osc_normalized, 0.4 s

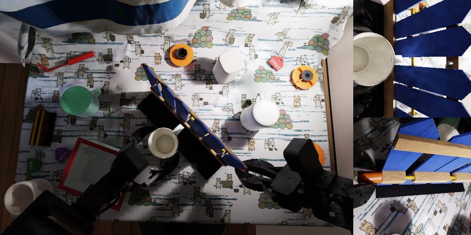R 109 -143 113, 17 53 -83, 67 -68 -30, 20. L 176 64 109, 52 -53 -67, -71 -70 0, 80. Camera 157 24 691, 15 2 -99, 2 -100 -1

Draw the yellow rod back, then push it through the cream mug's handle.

[0.069, 0.067, -0.001, 0.067, 0.063, -0.004, 1.00, 0.000, 0.000, 0.000, 0.000, 0.000, 0.000, 0.25]
